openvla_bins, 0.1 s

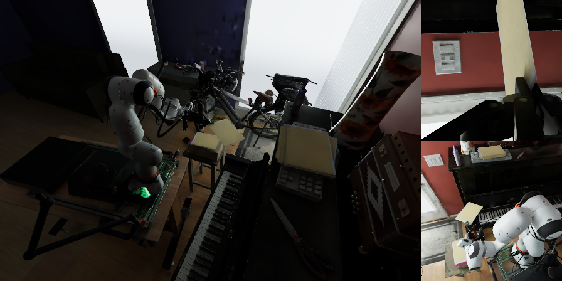R 9 -115 1226, 94 33 -12, -14 67 73, 4. Camera 1102, 0 -71 -70

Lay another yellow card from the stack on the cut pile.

137 125 111 128 136 134 0
